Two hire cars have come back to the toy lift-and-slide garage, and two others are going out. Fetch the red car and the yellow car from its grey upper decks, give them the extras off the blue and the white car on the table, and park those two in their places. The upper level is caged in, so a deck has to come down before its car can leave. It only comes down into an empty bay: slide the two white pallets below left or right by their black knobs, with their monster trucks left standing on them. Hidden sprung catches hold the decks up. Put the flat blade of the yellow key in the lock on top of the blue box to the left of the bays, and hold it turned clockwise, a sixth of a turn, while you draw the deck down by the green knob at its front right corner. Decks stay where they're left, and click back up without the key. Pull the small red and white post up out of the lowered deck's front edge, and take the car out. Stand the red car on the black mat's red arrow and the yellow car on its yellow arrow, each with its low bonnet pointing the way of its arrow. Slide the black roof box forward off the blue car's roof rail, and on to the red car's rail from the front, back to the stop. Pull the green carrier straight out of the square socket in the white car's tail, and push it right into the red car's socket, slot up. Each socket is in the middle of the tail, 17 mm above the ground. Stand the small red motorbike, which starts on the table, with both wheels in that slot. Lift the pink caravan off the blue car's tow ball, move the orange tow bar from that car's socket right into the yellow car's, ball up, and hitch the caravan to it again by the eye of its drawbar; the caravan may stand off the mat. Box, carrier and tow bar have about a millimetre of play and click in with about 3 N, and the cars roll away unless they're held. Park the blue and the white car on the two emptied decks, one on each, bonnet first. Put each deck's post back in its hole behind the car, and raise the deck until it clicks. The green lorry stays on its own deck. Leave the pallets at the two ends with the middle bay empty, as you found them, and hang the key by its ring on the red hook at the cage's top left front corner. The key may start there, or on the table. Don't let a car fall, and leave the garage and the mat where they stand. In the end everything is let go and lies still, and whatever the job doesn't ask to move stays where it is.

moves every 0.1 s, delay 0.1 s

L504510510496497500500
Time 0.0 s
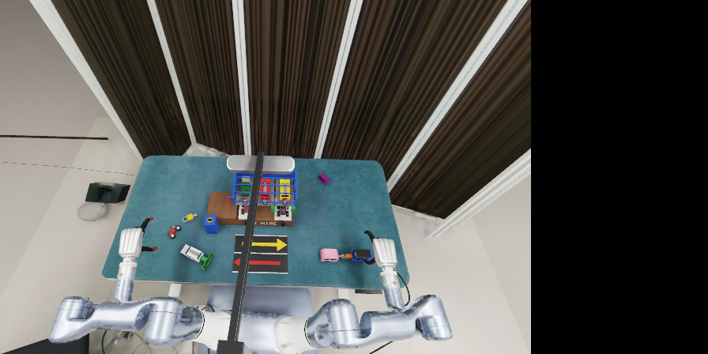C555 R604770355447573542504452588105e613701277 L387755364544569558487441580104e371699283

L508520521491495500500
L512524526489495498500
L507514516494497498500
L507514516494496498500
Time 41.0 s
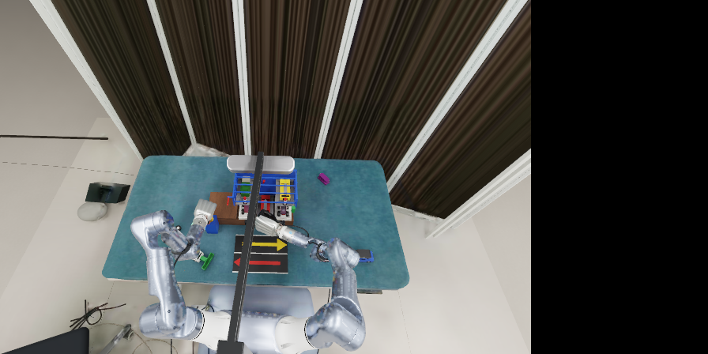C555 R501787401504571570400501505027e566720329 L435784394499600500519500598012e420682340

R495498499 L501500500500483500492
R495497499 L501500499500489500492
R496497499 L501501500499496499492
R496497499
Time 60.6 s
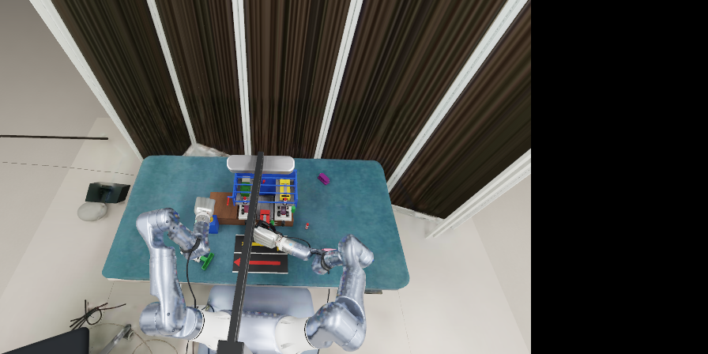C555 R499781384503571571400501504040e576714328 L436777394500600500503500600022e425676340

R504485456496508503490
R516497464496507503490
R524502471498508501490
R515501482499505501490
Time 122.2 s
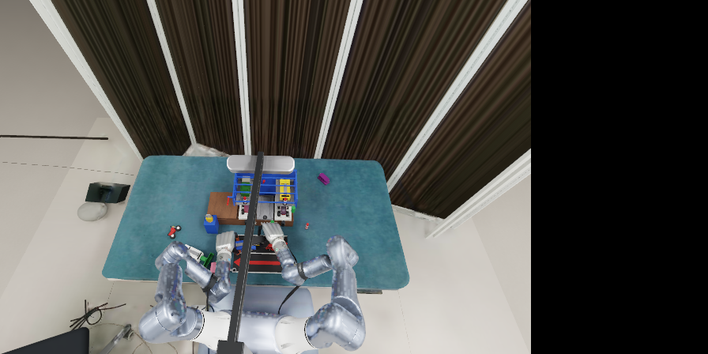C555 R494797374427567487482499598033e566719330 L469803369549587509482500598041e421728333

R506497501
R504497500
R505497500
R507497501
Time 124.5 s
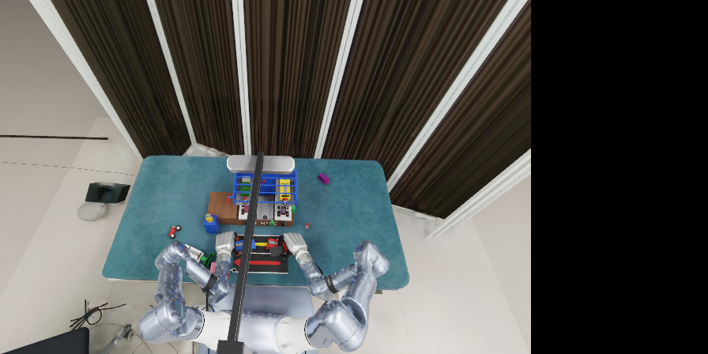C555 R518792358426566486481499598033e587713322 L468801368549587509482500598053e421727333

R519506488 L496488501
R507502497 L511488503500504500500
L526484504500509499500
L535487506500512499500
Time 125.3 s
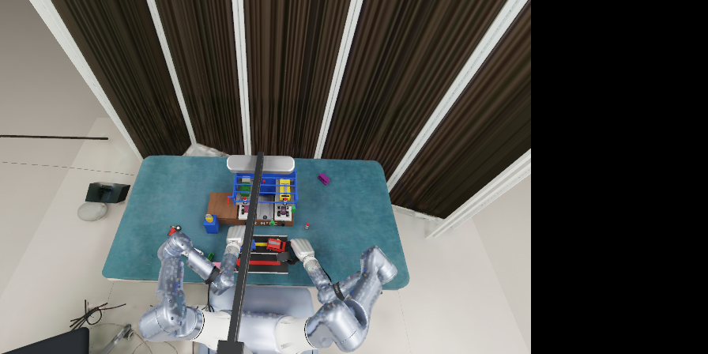C555 R524795354427567486482500598033e591714318 L484794370549587499502500600055e425719338

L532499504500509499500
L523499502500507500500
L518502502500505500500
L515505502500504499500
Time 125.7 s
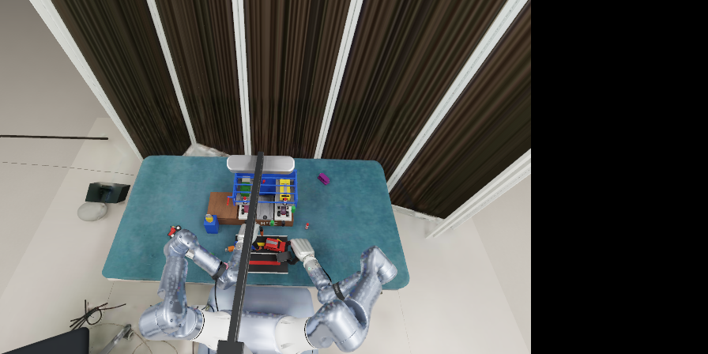C555 R524794354427567487482500598033e591714318 L495794372549587493514500599055e430717340

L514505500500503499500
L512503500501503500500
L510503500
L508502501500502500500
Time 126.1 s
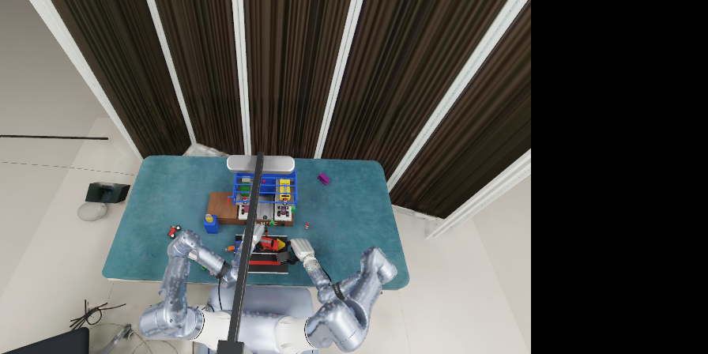C555 R524794354427567487482500598033e591714318 L500796372549587491518500598055e432718339

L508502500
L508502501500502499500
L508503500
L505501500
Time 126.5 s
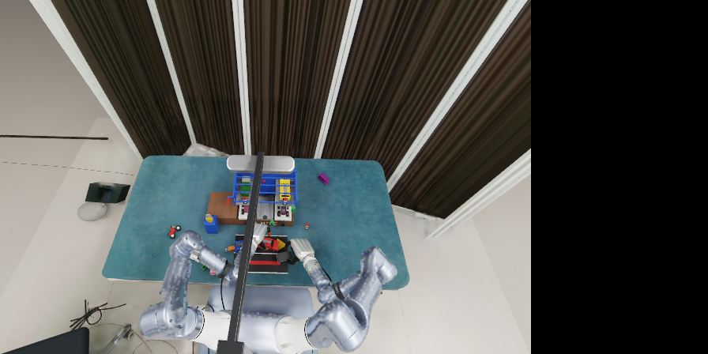C555 R524794354427567487482500598033e591714318 L503797372549587490520500598055e434718339

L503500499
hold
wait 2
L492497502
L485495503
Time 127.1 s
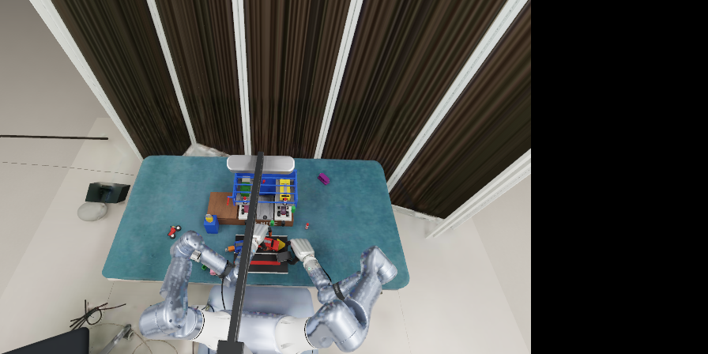C555 R524794354427567487482500598033e591714318 L503797372549586490521500598055e434718339

L482495504
L487496503500501501500
L490497502
L493498501
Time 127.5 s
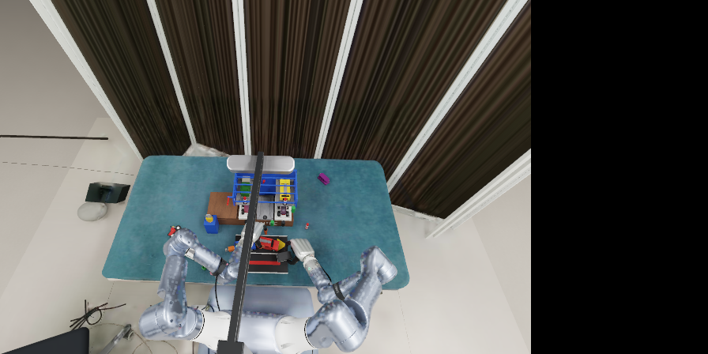C555 R524794354427567487482500598033e591714318 L498795374549587490521500598055e429716340

L494502500
L494505500
L494506500
L494505501
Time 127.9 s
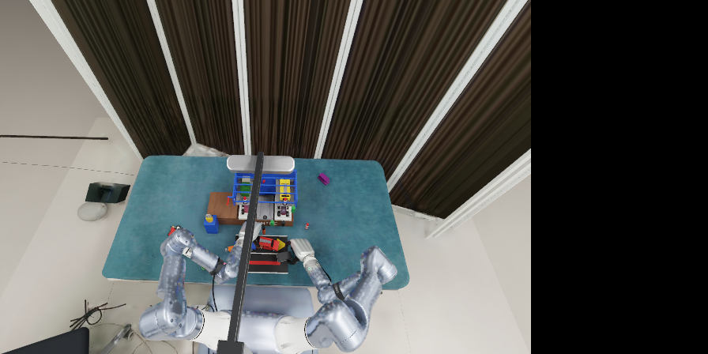C555 R524794354427567487482500598033e591714318 L496796374549587489521500598055e427715340

L495505501
L496503501
L498501500
hold
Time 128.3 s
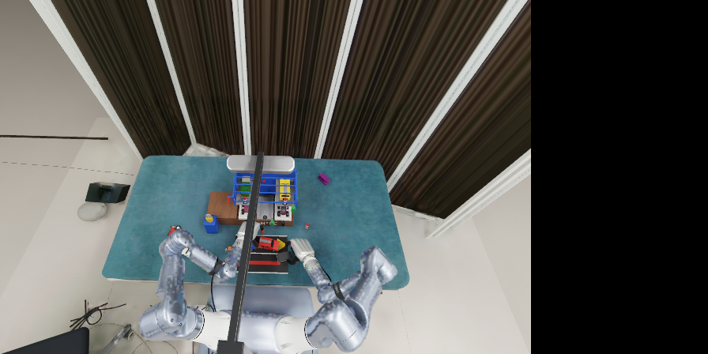C555 R524794354427567487482500598033e591714318 L494797375549587490521500598055e426716340

hold
L501505499
L502509499
L503509499
L502506499
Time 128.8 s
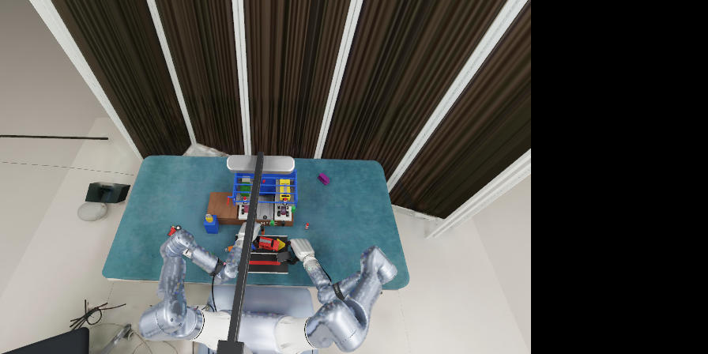C555 R524794354427567487482500598033e591714318 L495799374549587490521500598055e427717339

L502506499
L502507499
L502507499
L501505499
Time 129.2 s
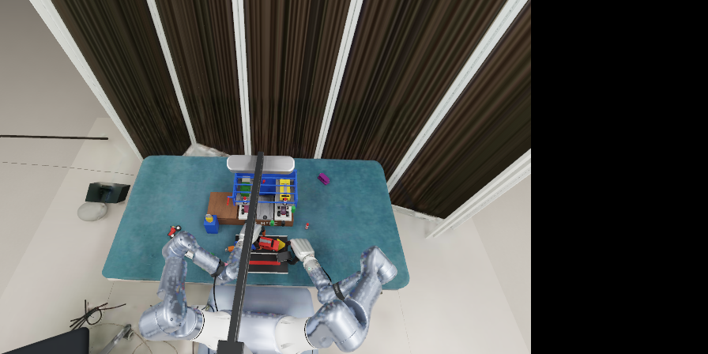C555 R524794354427567487482500598033e591714318 L496801374549587490521500598055e428719339

L501504499
L500502500500500500468
L500501499500500500468
L500501500500500500487
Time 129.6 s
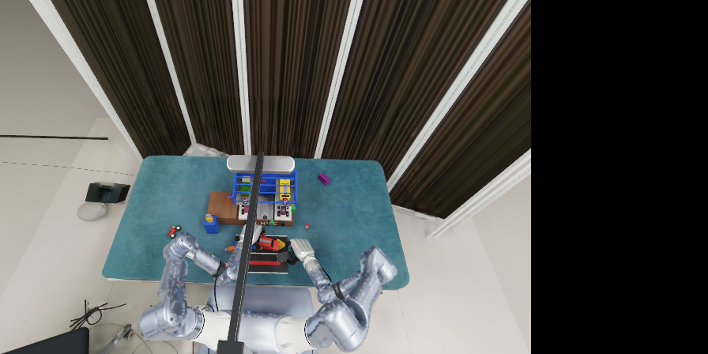C555 R524794354427567487482500598033e591714318 L496802374549587490521500598043e429720338

L500501500500500500491
L499501500500500500491
L499501500500500500491
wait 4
R503498512500507500490
R505496523500514500490
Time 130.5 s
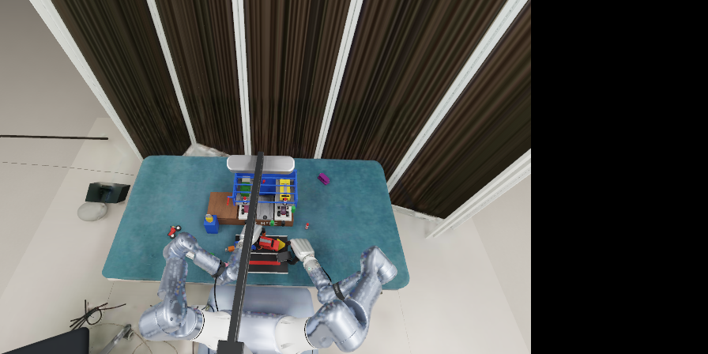C555 R524795355427567488483500599033e591714318 L496802374549587490521499598041e429720338

R504497524501516501490
R503500518500516501490
R504505514500517500490
R502506513501517500490
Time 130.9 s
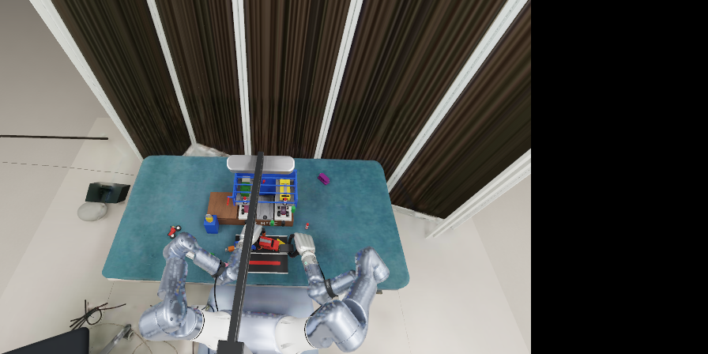C555 R527794363426567505506500600033e586719319 L496802374549587490521499598041e429720338

R494507511500513501490
R488506509500509501490
R487504507500506500490
R493503504500503500490
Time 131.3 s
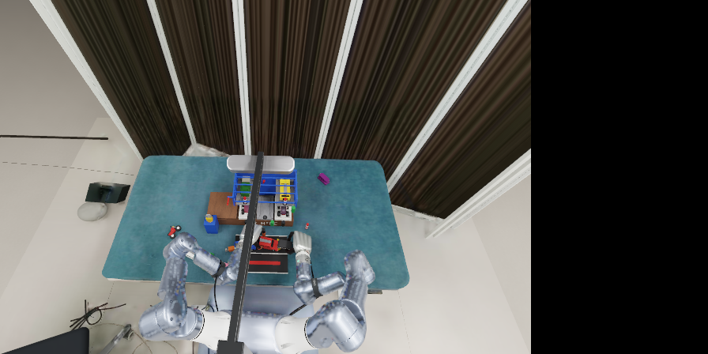C555 R525797367428567517522500597033e579727319 L496802374549587490521499598041e429720338

R494501503
R494501503
R492501502
R494502502
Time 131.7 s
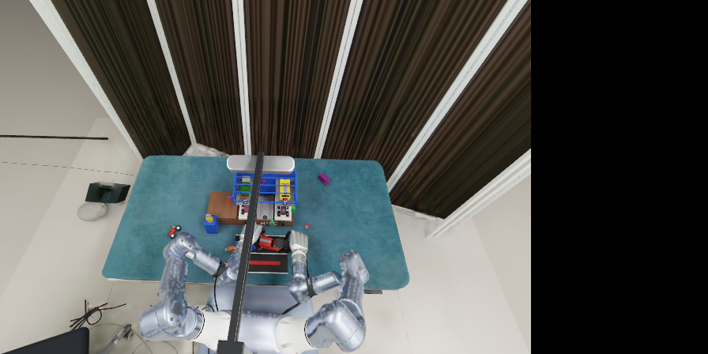C555 R521797368428567518524500597033e575730320 L496802374549587490521499598041e429720338

R494502502
R494501502
R495501501
R499500501
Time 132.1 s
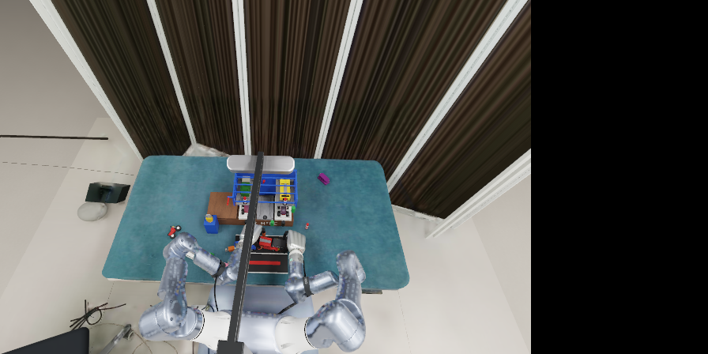C555 R519798368428567518524500597033e573730320 L496802374549587490521499598041e429720338

hold
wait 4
R501500502500501500490
R500501503500502500490
R497501502
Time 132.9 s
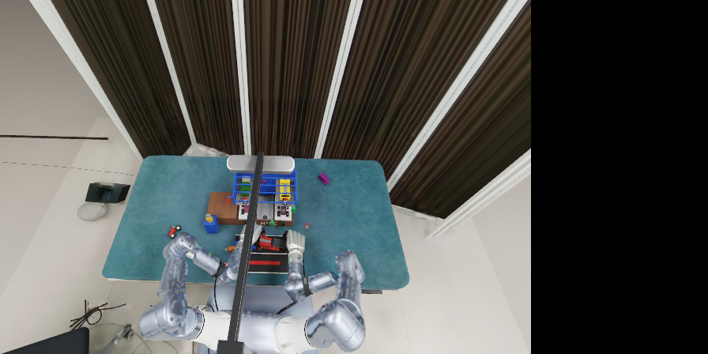C555 R519798369428567519525500597033e572731320 L496802374549587490521499598041e429720338

R493501500
R492500500
R492500501
R489501502
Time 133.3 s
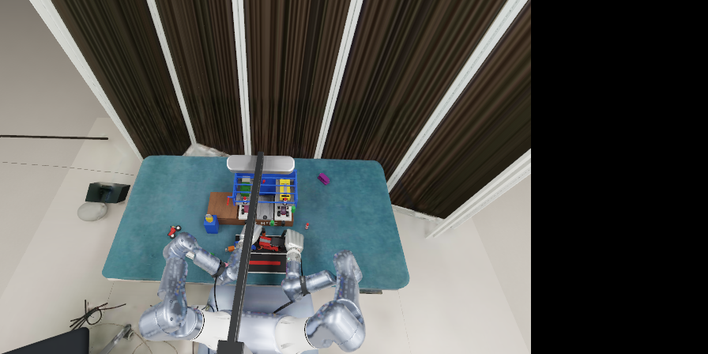C555 R517798370428567520526499597033e570732320 L496802374549587490521499598041e429720338

R486501502
R483500502 L501500498
R481501501 L504500496
R480501501 L506500495
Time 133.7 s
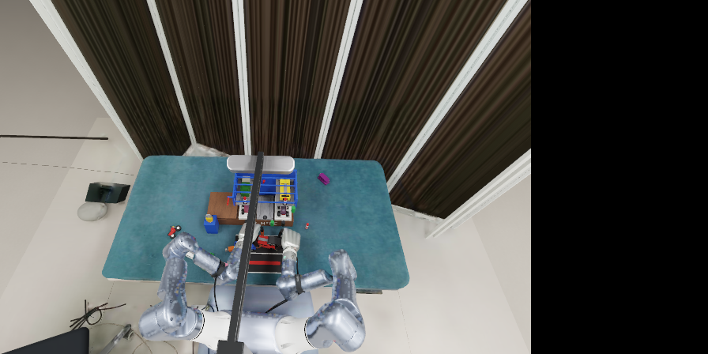C555 R513798371429567520526499596033e566732321 L495802376549587491520499598041e429720338

R483501501e482499505 L504500496
R485501501e483497506 L505500496
R487500501 L507500495
R490500501 L509500496
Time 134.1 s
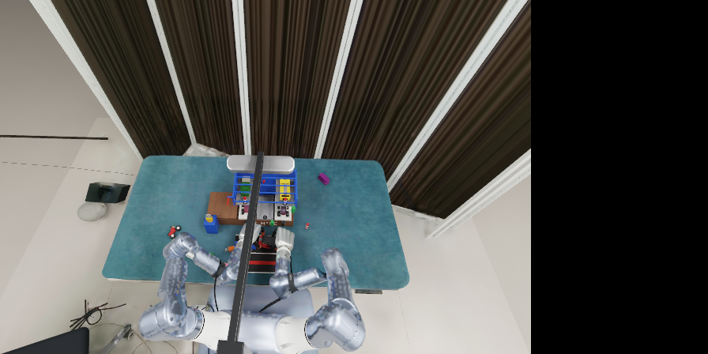C555 R507798372429567520526499596033e560732323 L495802375548587491520499598041e429720338

R490501500 L512500495
R492501500 L511500495
R490500500 L512500494
R490500499e491496504 L512500493499502498490
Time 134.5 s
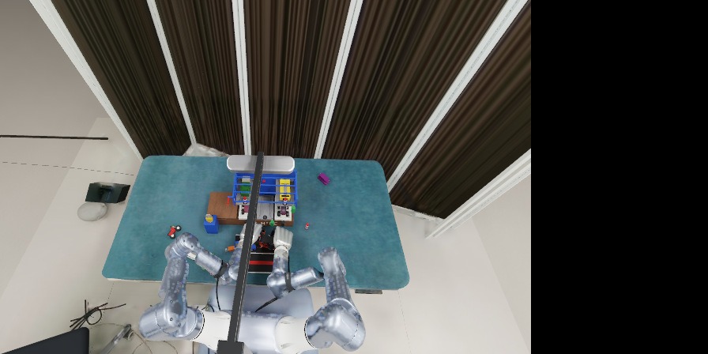C555 R505798373430568521527499596033e558732324 L496802376548588492519498598041e430721338

R491500498e493496504 L511501493498503498490
R494500497 L508500493498503498490
R497500496 L505500493498503498490
R499501496 L502500494499502498490
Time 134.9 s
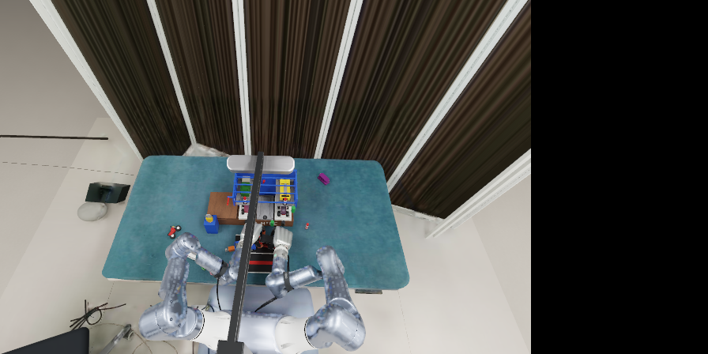C555 R506798373430568521528499596033e557731325 L496802376548587492519499598041e430721338

R500501497 L501500496
R500501498 L502500497
Re497497503 L502500497
Re497497503 L502500498
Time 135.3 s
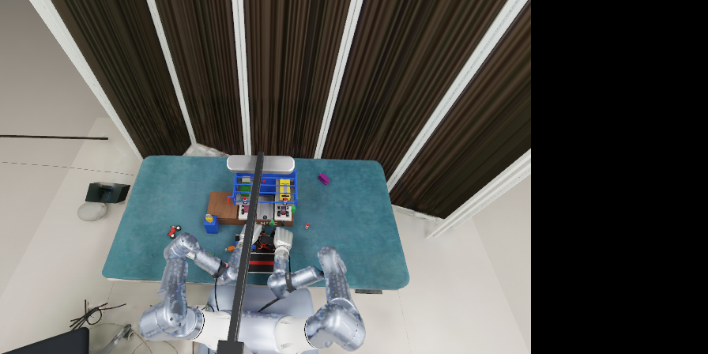C555 R506798372428567520526499597033e558731325 L496802375549587491520499598041e429721338

L502500498
L502500498
L502500498
L502500498
L502500498
L502500498
L502500498
L502500498
L501500498
L501500498
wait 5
R500500500500500500523 L502500499499501500522
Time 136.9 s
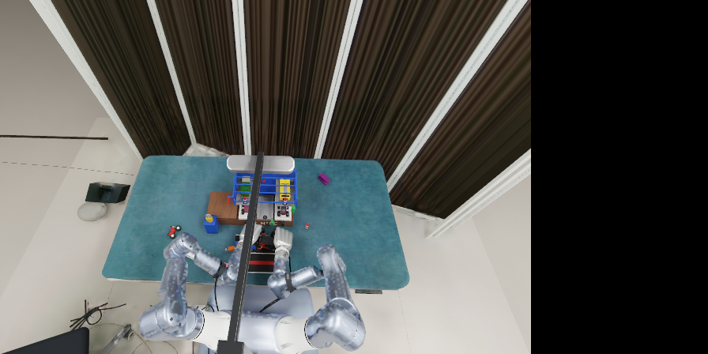C555 R505798372428567520526499597033e558730325 L496802375549587491520499598041e429721338

R500500500500500500523 L502500499499501500522
R500500500500500500511 L501500499500500500511
L497498506502499500505
L496497507
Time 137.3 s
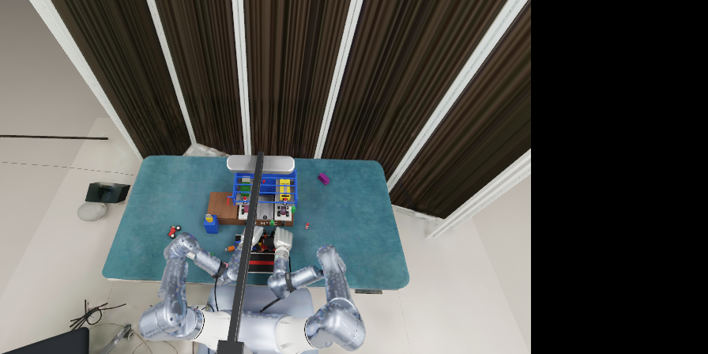C555 R505798372428567519526500597044e558730325 L498803372549586488522501597050e429721338

L496498507
L495497508502498501500
L496497508
L496497508
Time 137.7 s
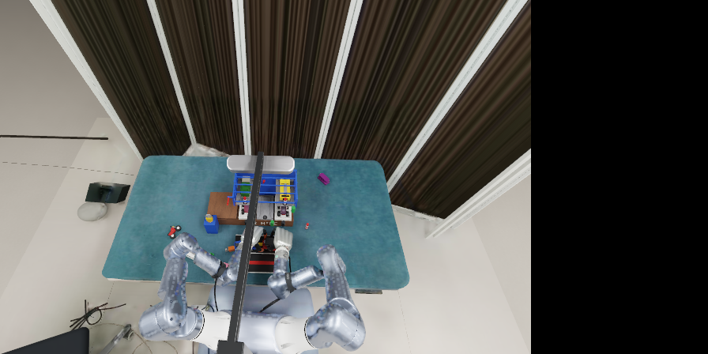C555 R505798372428567519526500597044e558730325 L498803372549586487523502597050e429720338

R507489499 L492485508502499501533
R515479497 L488473509503499501533
R528483504 L484466510506504502516
R535491509 L482467506507509503505
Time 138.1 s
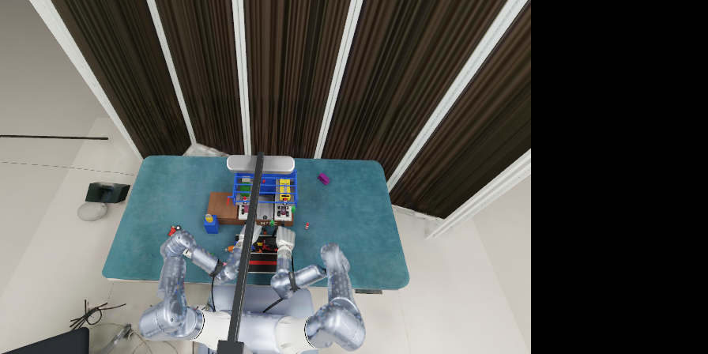C555 R509793371428567519525499597044e562727326 L496797372548587487525501597079e426716340

R528496508 L484477506506507503500
R524500513 L487484505506506503500
R525503519 L488485502506509503500
R532504524 L486483503507510504500
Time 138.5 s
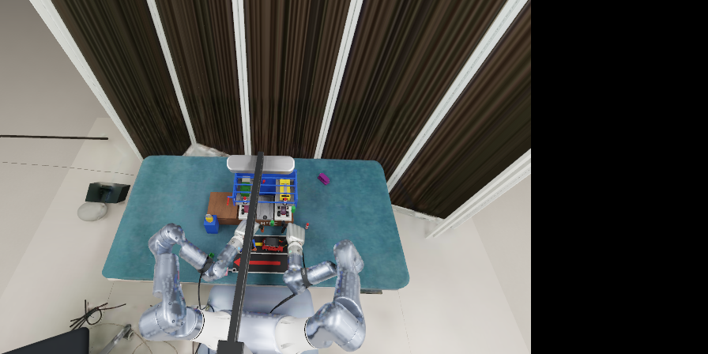C555 R520792375428566519525500597044e571722326 L491789371544589486537496593080e420707341

R523502517 L489488505505506503500
R511501507 L491487503506509503500
R502501501 L490484501508514504500
L491485501509516505500
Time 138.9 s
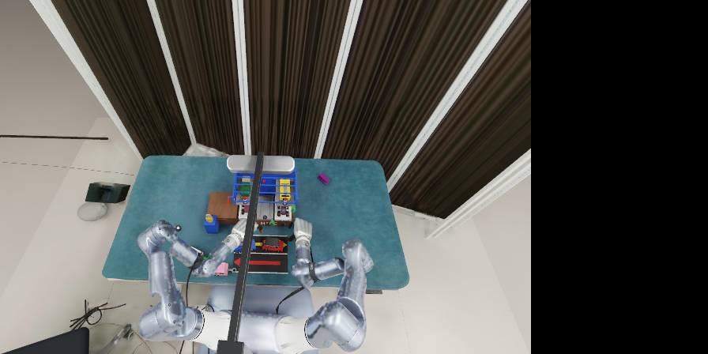C555 R527793381428567519526499597044e577718326 L488784369538591485551492585080e414700340

L494488500508516505500
L498491500507517505500
L500493502508517506500
L503496501508518506500
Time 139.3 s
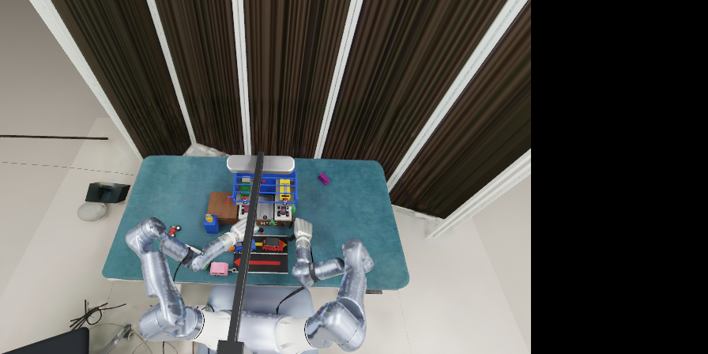C555 R527793381428567520526499597044e577718326 L487781367528595485571490569080e410692339

L507497500507518505500
L507499502507518505500
L508499503507518505500
L509500504507519506500
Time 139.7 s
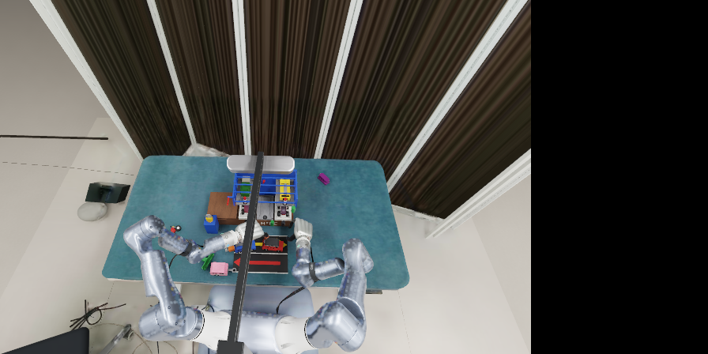C555 R527793381428567520526499597044e577718326 L490781364518597485587491548080e411688339

L510501505507519505500
L510502508508519504500
L510503508508519504500
L511503511508520503500
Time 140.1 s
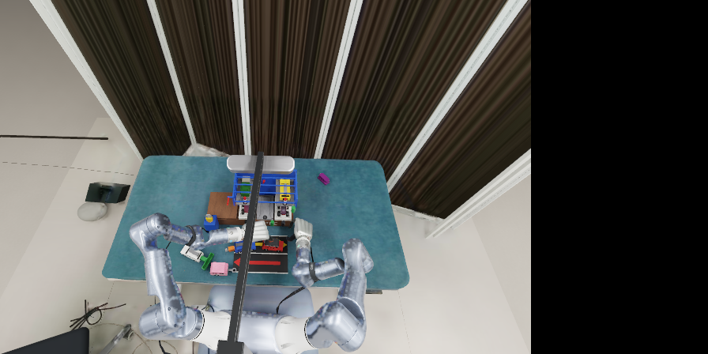C555 R527793381428567520526499597044e577718326 L494783365508599487597495524080e417687340

L512504513508521502500
L512506514508521502500
L512505513507519502500
L509503509505513501500
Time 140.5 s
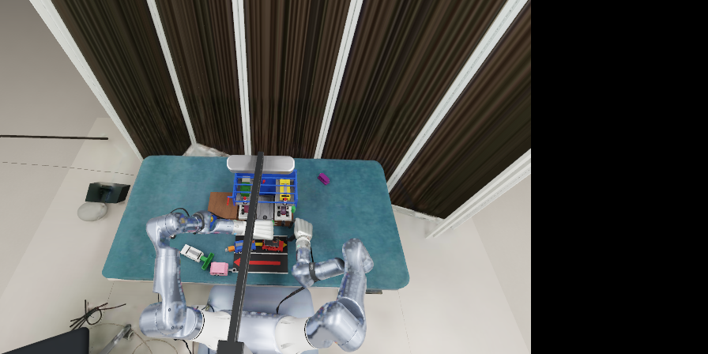C555 R527793381428567520526499597044e577718326 L499786369502600494600498497080e427690343

L506504505504509500500
L504505504503507500500
L504504504502505500500
L504503504502505499500
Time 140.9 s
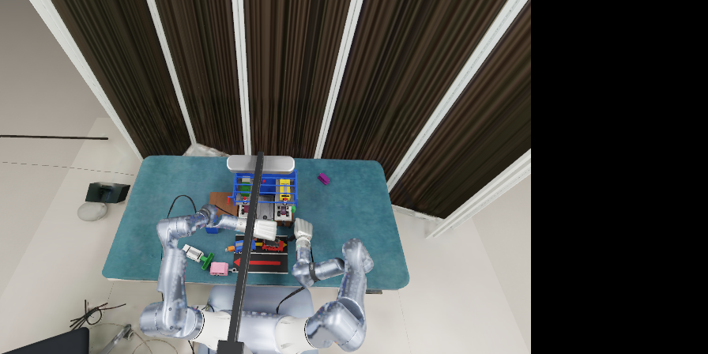C555 R527793381428567520526499597044e577718326 L501789371500600497599500486080e433696344

L503503504502505499500
L502504504502505500500
L502504504502505500500
L502501502502503500500
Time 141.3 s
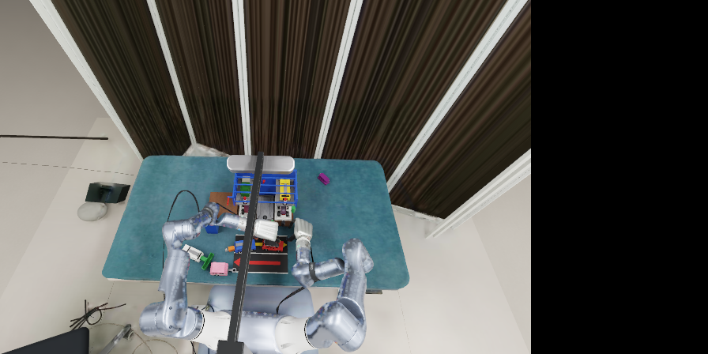C555 R527793381428567520526499597044e577718326 L502792373500600499598500480080e436700343

hold
L498500501
L499500501
hold
